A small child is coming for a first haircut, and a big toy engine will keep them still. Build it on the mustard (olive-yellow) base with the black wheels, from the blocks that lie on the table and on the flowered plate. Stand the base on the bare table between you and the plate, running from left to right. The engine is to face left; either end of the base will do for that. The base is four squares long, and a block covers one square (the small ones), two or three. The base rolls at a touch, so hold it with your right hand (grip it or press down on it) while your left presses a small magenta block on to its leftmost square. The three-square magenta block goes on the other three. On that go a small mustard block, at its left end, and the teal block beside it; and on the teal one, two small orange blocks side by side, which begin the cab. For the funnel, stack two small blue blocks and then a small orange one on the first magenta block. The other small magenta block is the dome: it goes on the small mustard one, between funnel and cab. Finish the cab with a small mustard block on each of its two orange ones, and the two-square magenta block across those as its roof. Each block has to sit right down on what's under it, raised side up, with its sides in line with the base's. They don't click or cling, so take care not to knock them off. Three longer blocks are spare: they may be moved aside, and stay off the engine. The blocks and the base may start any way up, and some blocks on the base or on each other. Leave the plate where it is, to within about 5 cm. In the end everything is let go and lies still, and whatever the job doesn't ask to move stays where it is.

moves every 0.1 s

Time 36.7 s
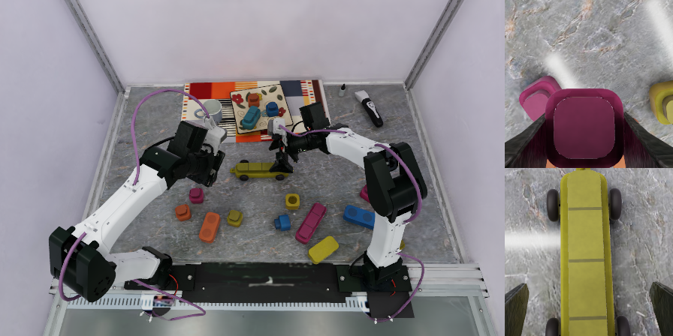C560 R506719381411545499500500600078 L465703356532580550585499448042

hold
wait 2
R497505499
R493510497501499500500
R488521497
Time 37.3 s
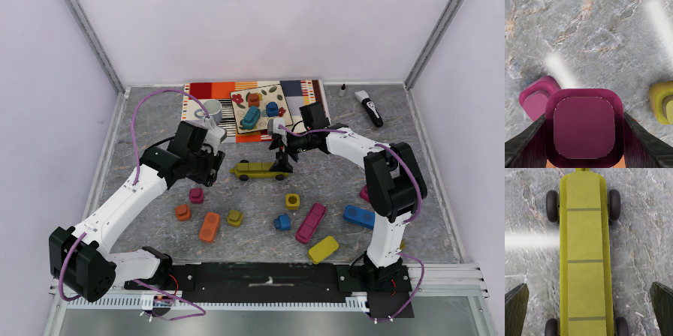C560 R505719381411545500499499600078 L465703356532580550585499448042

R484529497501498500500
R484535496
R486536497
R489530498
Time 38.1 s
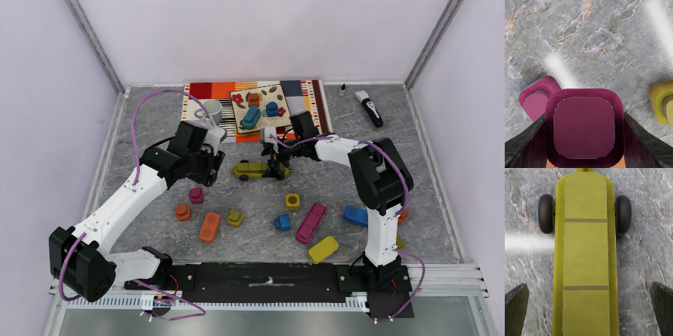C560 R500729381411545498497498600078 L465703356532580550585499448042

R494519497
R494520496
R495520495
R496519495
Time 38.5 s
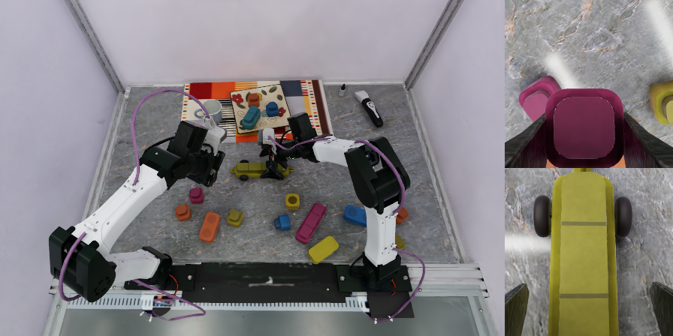C560 R498731381410545498497498600078 L465703356532580550585499448042

R497516495
R498514495
R498513494
R499513494
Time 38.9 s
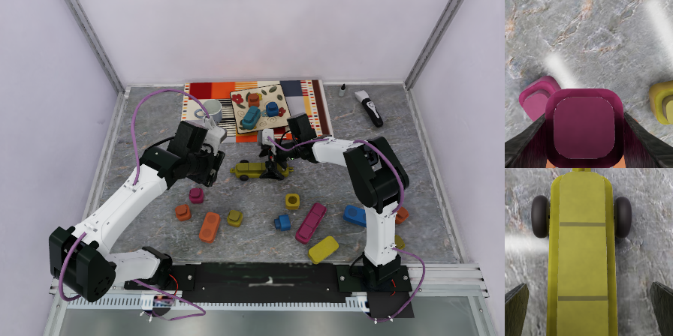C560 R498732382410544499497498600078 L465703356532580550585499448042

R499513494
R499512495
R499508498
R500502500
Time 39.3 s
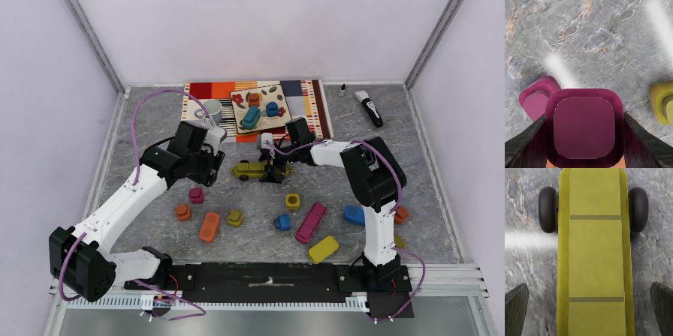C560 R498736380411546498498500600078 L465703356532580550585499448042

hold
R500498501
hold
hold
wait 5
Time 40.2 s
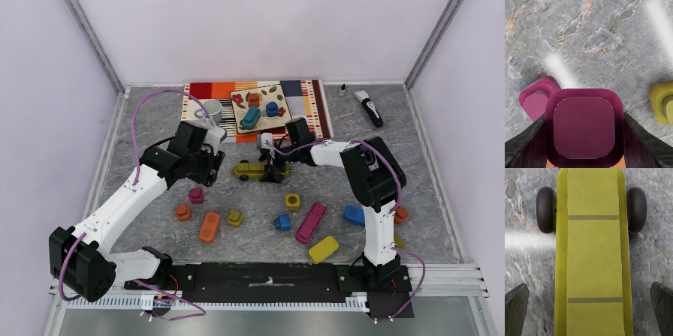C560 R498736380411546498498499600078 L465703356532580550585499448042

R500498500500500500460
R500499500500500500460
R500498500500500500460
R500498500500500500482
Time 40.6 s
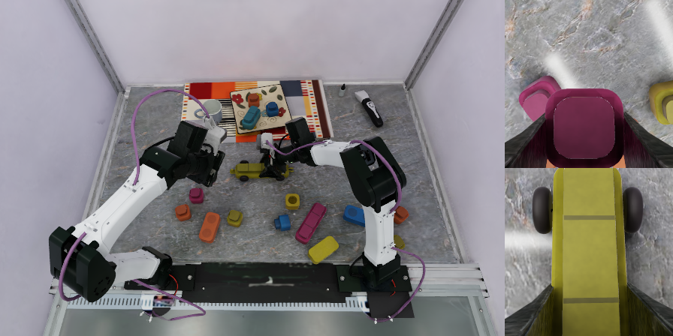C560 R498736380411546498498499600042 L465703356532580550585499448042

R500499500500500500483
R500499500500500500483
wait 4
L501495501500501500490
L502489501500502500490
L511487507500511498490
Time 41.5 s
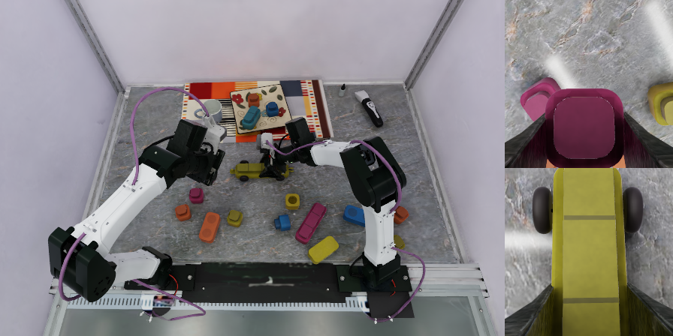C560 R498736380411546498498499600042 L466700356533579552585499448042

L519489512500520496490
L530503518501534493490
L538513523502543491490
L547518528510553485490
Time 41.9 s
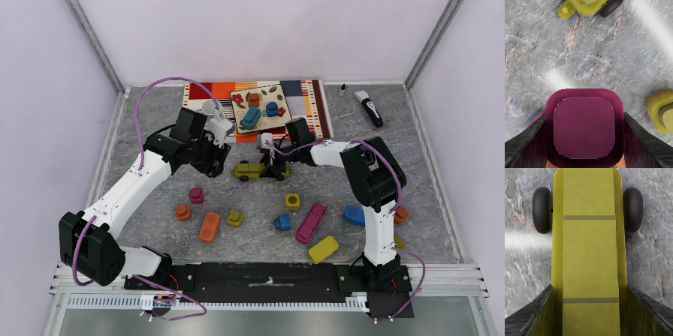C560 R498736380411546498498499600042 L471702362547578540570494429042

L554516532517559479490
L552513531524559473490
L548512528528557470490
L537516521526548472490
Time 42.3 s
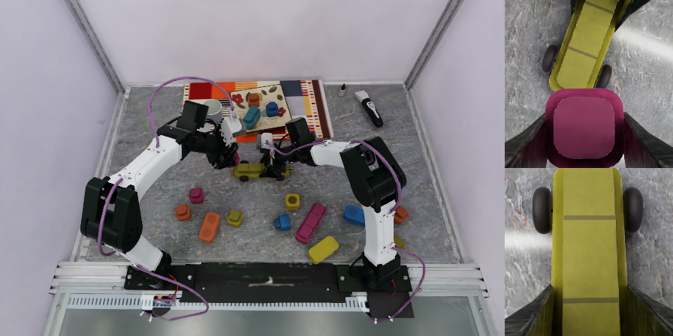C560 R498736380411546498498499600042 L481710374576561521529497404042

L527522513523540475490
L518527503514528481490
L513528497507520487490
L509522493502513491490
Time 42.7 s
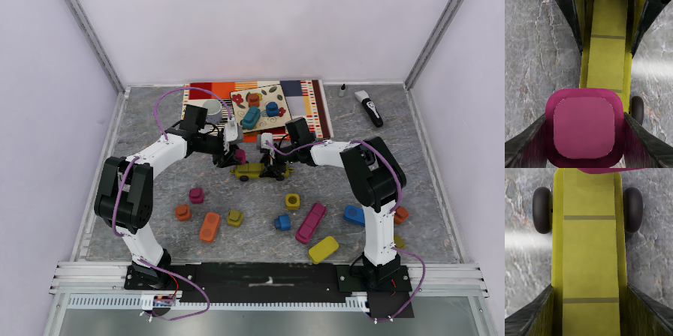C560 R498736380411546498498499600042 L485719380587548509506507400042

L507517490499509493490
L504513489497507495490
L503511488496505496490
L502511488496505496490
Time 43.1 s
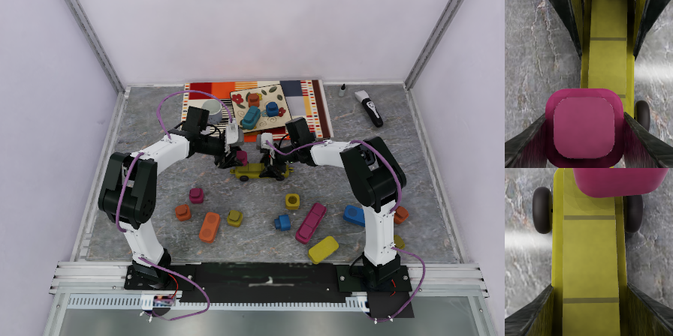C560 R498736380411546498498499600042 L486721380588547507503508400042

L502508488496504496490
L502507488496504496490
L501507488496504496490
L501507487496504497490
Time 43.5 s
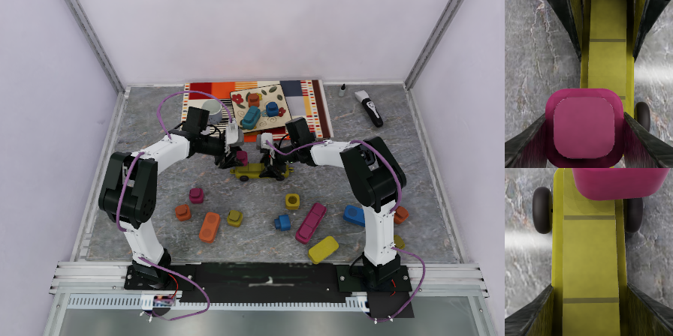C560 R498736380411546498498499600042 L486721380589545506502508400042

L501507488496504497490
L501505491497503498490
L501502494
L500501497
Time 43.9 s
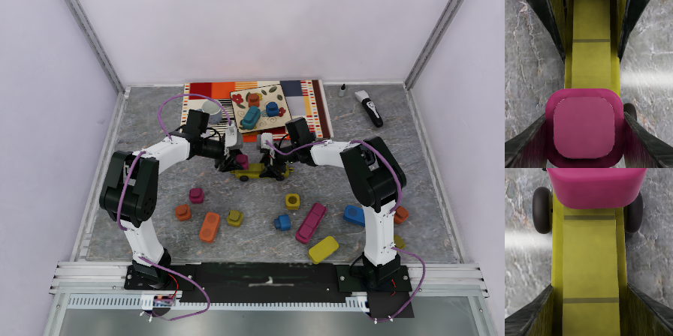C560 R498736380411546498498500600042 L486723378590543502500505400042

L499501498
hold
hold
hold
hold
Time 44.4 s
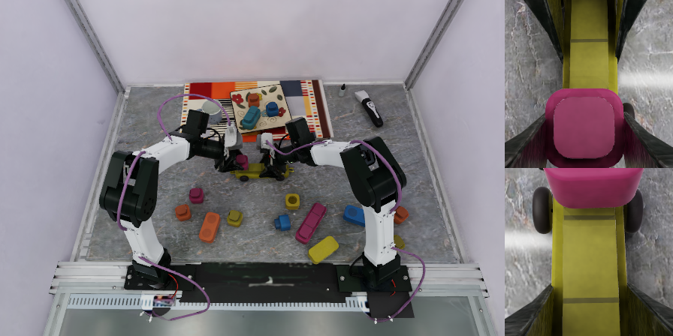C560 R498736380411546498498500600042 L486723377590543501499505400042

hold
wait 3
L500501500
L500503500
L500505500499499501490
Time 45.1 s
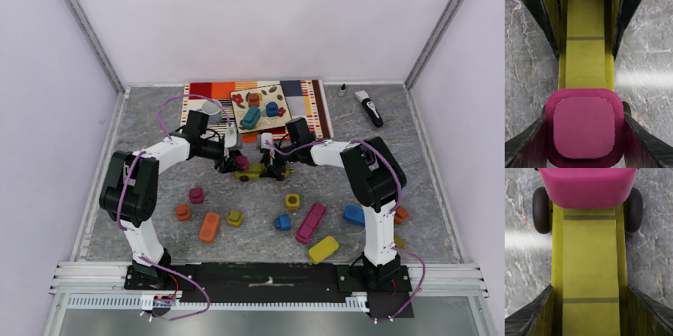C560 R498736380411546498498500600042 L486723377590543501499504400042

L500506502
L501506503
L501508503499500501490
L501509504
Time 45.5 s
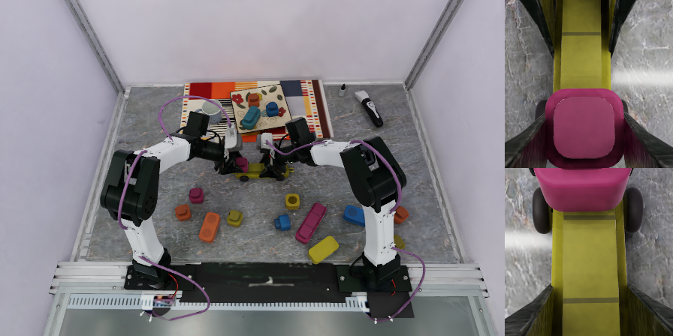C560 R498736380411546498498500600042 L486725376590544500499502400042

L501509504
L501507505500500501490
L501505505
L501507505500500500490
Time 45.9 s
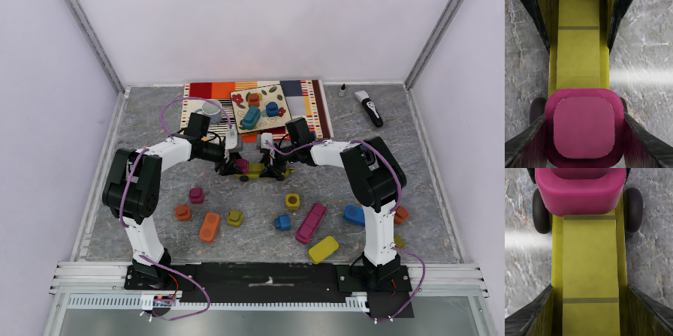C560 R498736380411546498498500600042 L486727376590544499499500400042

L501508506
L501510506
L501511505500499502490
L501511505500499503490
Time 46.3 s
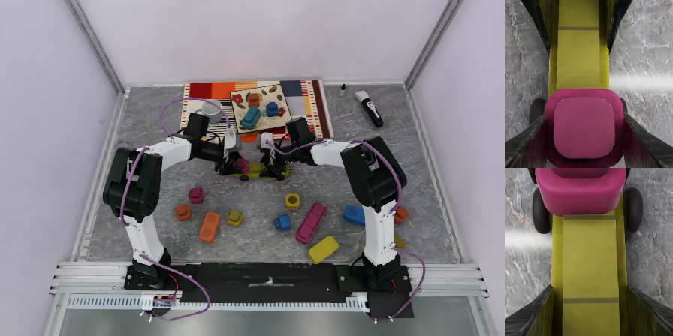C560 R498736380411546499498499600042 L486727376591542499499500400042

L500511505500499503490
L499511505500498503490
L499510505500498504490
L499510505500498504490
L499511505500498504490
L499510506500498504490
L499510505500498504490
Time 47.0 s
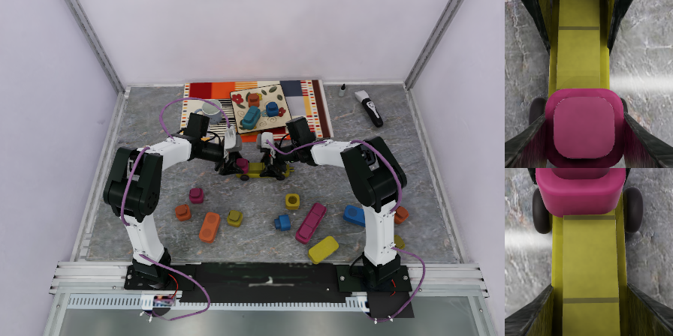C560 R498736380411546499498499600042 L486728377591542499499500400042

R499499498 L498509504500498504490
L499501502
L499501502
hold
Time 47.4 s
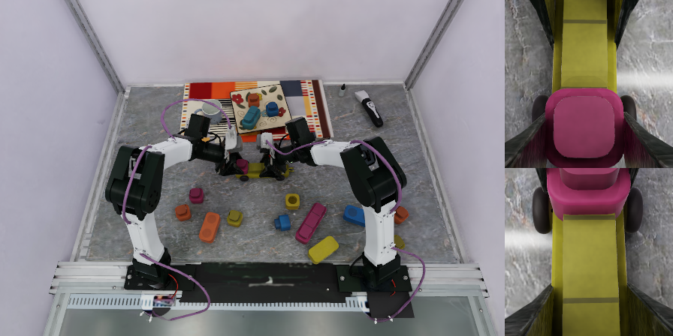C560 R498736380411546499498499600042 L486730377590543499499500400042

R500500500500499500536 L499500501500499502534
R500500500500499500536 L499500501500499501534
R500499499500499500531 L500499501500500501529
L503492499500502497500
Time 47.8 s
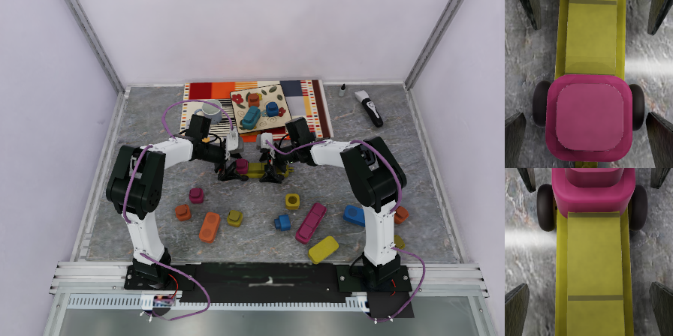C560 R498736380411546498498501600077 L484732378587549502502499400075

L505490498500502495500
R499499502 L505489499501502495500
R499499502 L505489500501502495500
L505489500501502495500
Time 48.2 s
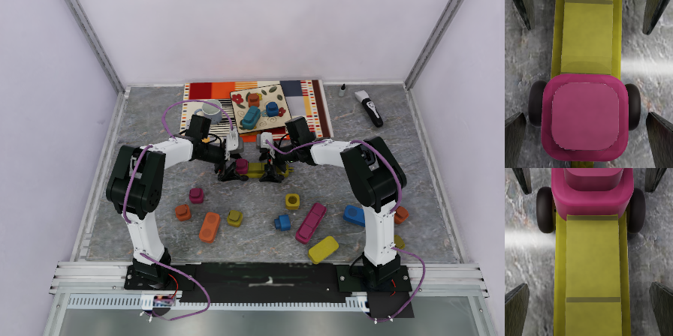C560 R498735380411546498497499600077 L484732377588548501502498400075

L505490500501502496500
R501496499 L504486501503501496500
R501490499501500501500 L502482501504501497500
R500477499503501502500 L501472501507500497500
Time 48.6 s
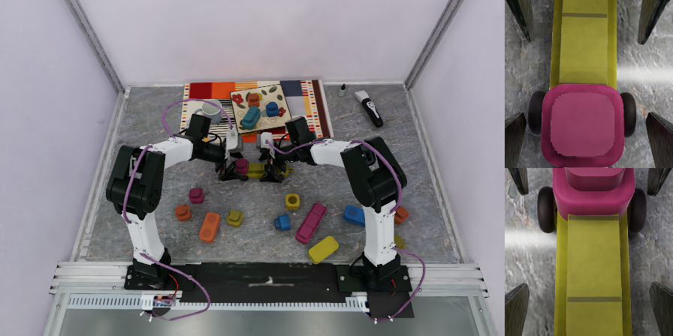C560 R498734380411546498497499600077 L485730377589545500500499400075

R500466500505501503500 L500463501509500497500
R504453494510500500500 L493451501511497498500
R508449487513499496500 L486446500510494500500
R522463464517493481500 L460450498503482504500
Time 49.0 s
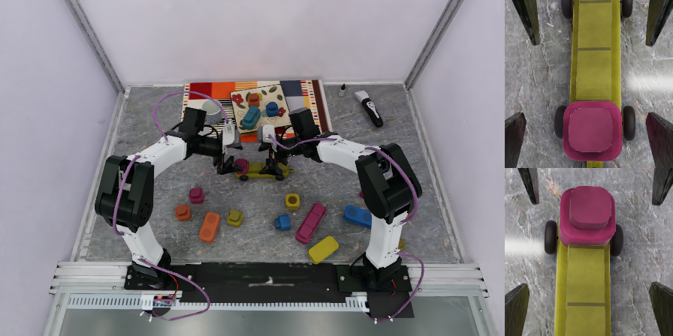C560 R498718379410543501495487599077 L485715378591541506501511401075

R535481444521488466500 L437457497496472508500
R553509428521480453500 L420474495489465511500
R569530421518475445500 L416494489484464512500
R581544423513471443500 L430512483481470511500
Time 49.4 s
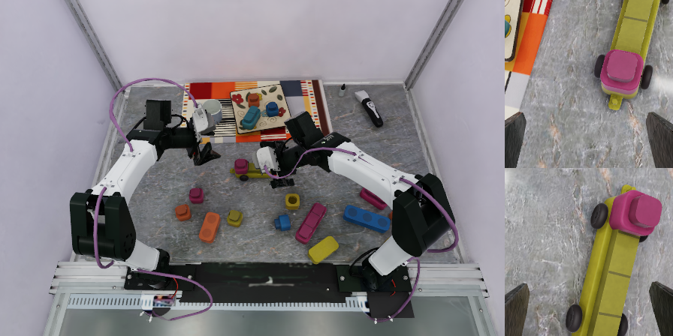C560 R506708360427568499468467589077 L466698378584543531529512405075

R587547427509469443500 L441521482481475509500
R583539437506469449500 L455522484484482508500
R578529445505469455500 L465520486487487506500
R567523458503474463500 L474517489490491506500
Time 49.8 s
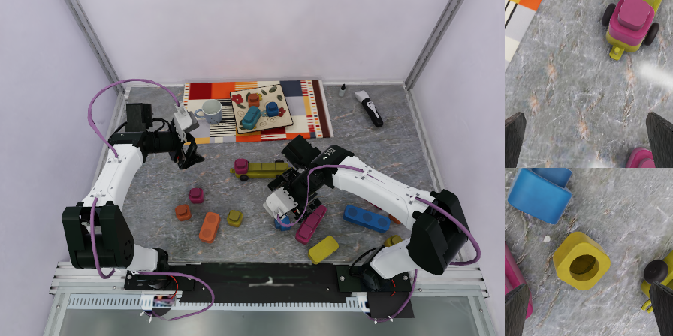C560 R524715342460591489432479571077 L454699375578550539543503410075

R558520467501478468500 L480515491493493505500
R546518477500484475500 L485513494495495505500
R538518482499488479500 L488511496497496505500
R531517487499492483500 L489510497498497505500
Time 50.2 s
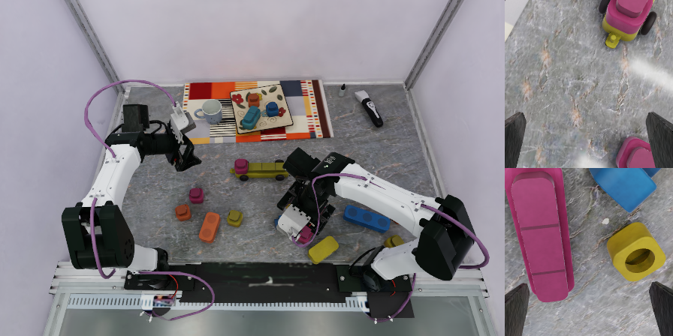C560 R532717335478596486419490558077 L453700374577552538545499411075

R526516490499495486500 L490510497499497505500
R522514493499497488500 L490509498499497505500
R519513495499499489500 L490509498499497505500
R517511496499499490500 L491509498499497505500
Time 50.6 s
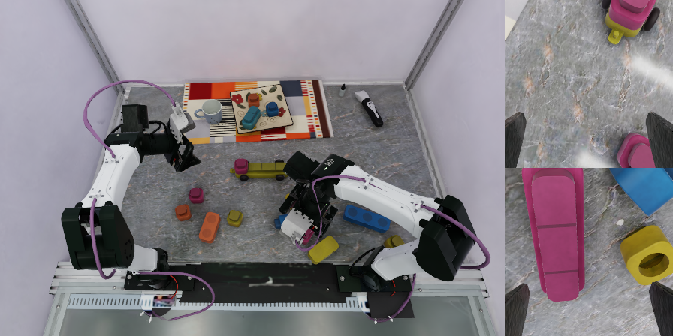C560 R534718334481597485417492555077 L451701374575553540547500412075

R517510496499500490500 L493508497499498504500
R517510496499500491500 L496507497
R517510496499500491500 L498504498
R515510496499500492500
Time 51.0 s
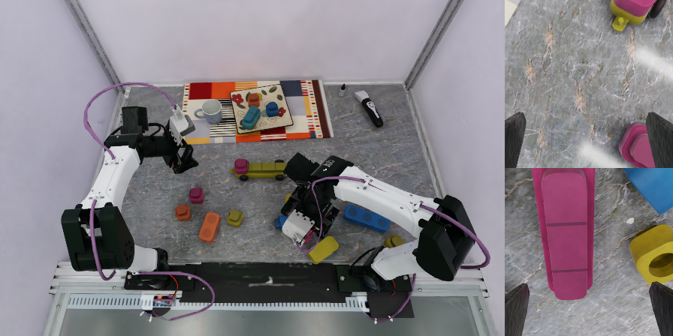C560 R537719334485598485417496555077 L450703373573556540548500412075

R510506497499500494500
R505504499499500496500
R502502499
R500502500
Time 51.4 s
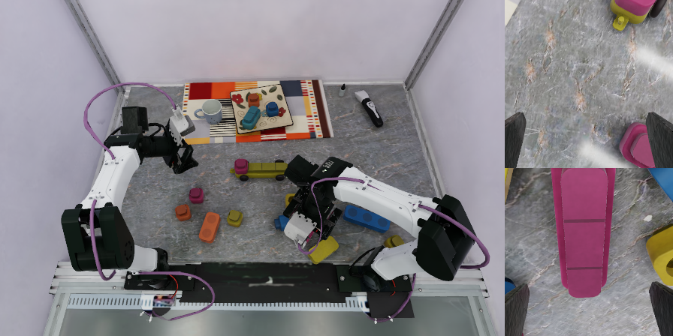C560 R539720333489598485416499555077 L450703373573556540548501412075

hold
hold
hold
hold
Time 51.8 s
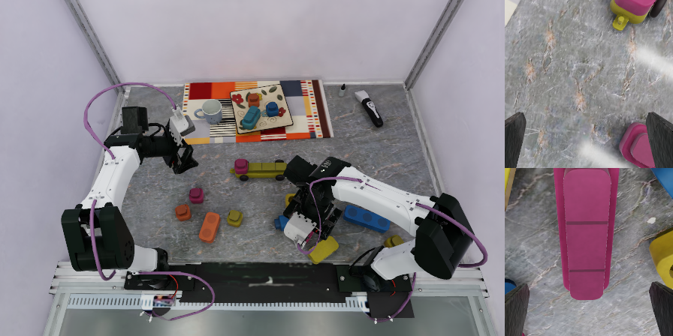C560 R539721333490598484416501555077 L450703373573556540548500412075

R498499500
R498499500
R498499500
R498499500
hold
R500504501500501501490
R502510501500501501490
R501521500500500501493
R501530500
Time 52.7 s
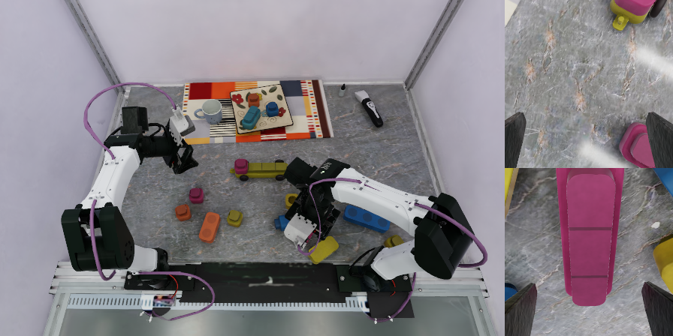C560 R540723332491598483416502555067 L450703373573556540548500412075

R499531501
R496528503
R494523505502500503500
R494519504502500503500
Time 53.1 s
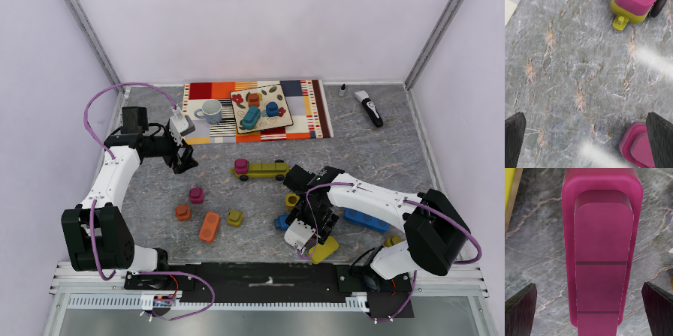C560 R540731332492598483416503555067 L450703373573556540548500412075

R495516504502500503500
R496512503502500503500
R497512502
R497512501
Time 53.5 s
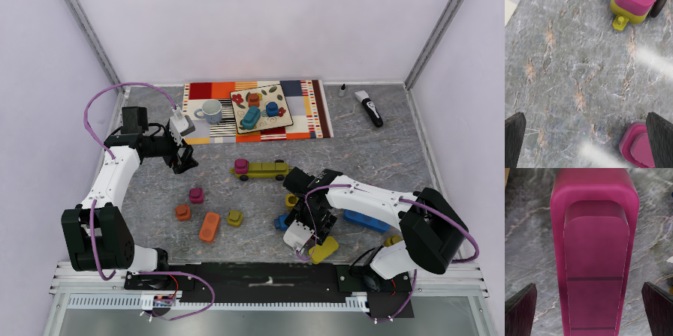C560 R539734332490598484416501555067 L450703373573556540548500412075

R498513501
R498512500
R498511500
R499508500
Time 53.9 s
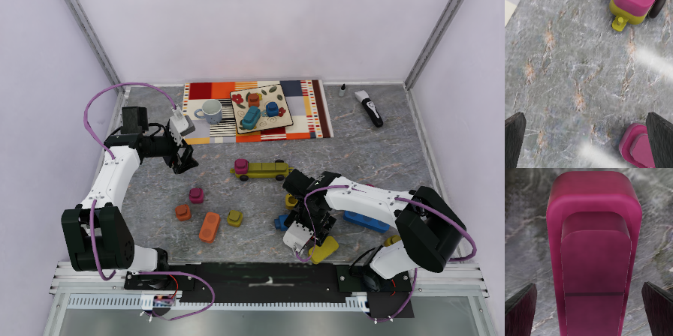C560 R539736332490598484416500554067 L450703373573556540548500412075

R499506500
R499505500
R499504499
R500504499
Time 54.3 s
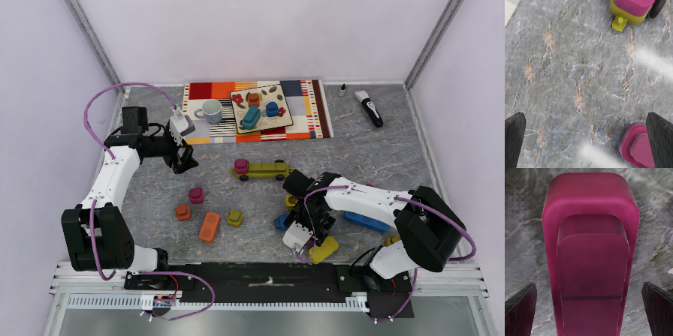C560 R539737333490598485416500554067 L450703373573556540548500412075

R500504499
R500502499
hold
hold
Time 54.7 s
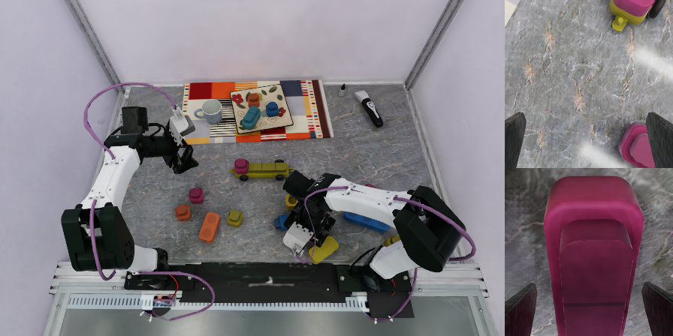C560 R539738332490598485416499554067 L450703373573556540548500412075

hold
R500500500499500500460
R500500500499500500460
R500500499499500500468
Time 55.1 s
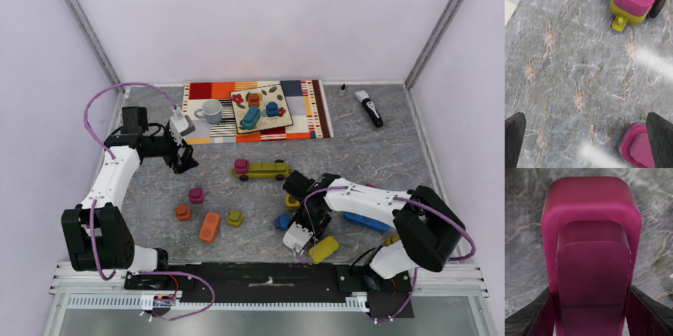C560 R539738333489598485416499554041 L450703373573556540548500412075

R500500499499500500483
R500499499500500500483
R500499500500500500483
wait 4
R500495500501500501490
R500491500502500502490
R501480501504501505490
R501470501507502508490
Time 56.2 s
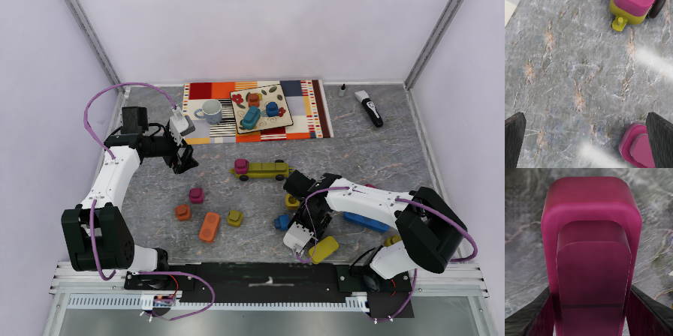C560 R539736332488598486416497554041 L450703373573556540548500412075

R503451504509510510490
R505438506509518510490
R498434521503533505490
R490435536497545501490
